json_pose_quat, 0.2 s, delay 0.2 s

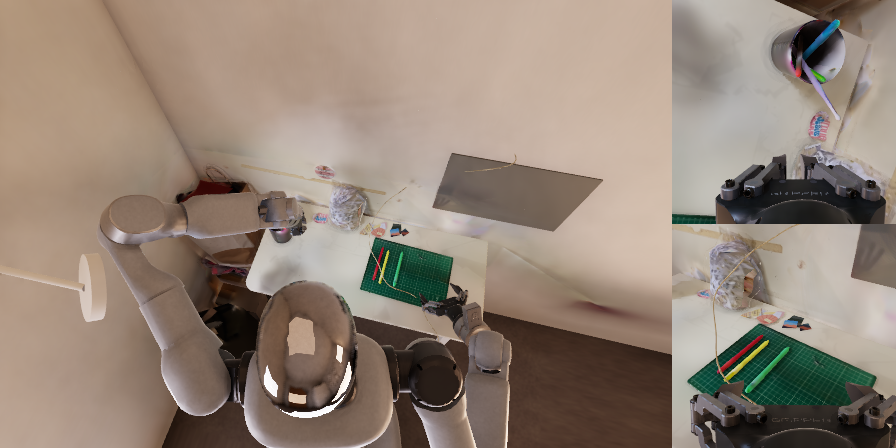R 297 -347 163, 79 21 -58, 25 -97 -1, 102. L 525 59 195, 35 -17 -92, 94 1 35, 15. Camera -121 -45 1330, 50 0 -87, -4 -100 -2
{"right": {"position": [0.297, -0.347, 0.163], "rotation": [0.062, -0.881, -0.113, -0.455], "gripper": 0.102}, "left": {"position": [0.525, 0.059, 0.195], "rotation": [0.187, 0.701, 0.685, 0.065], "gripper": 0.015}}

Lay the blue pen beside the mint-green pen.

{"left": {"position": [0.571, 0.128, 0.173], "rotation": [0.062, 0.789, 0.595, 0.137], "gripper": 0.016}}
